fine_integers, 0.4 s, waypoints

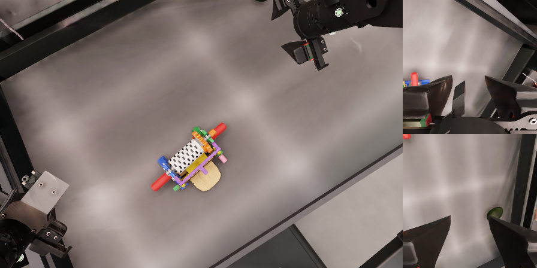R 450 -276 304, 43 -1 -90, 90 -11 43, 53. L 445 290 286, 44 -3 -90, 86 30 41, 53. Camera 298 22 767, 16 -11 -98, -58 -81 -1
45012,-27647,30400,20897,18654,4684,5333,44457,29023,28557,16333,21982,3370,5279

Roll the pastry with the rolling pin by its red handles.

44738,-29820,32840,20460,17885,4598,5307,44274,31244,31104,15864,22424,4599,5318
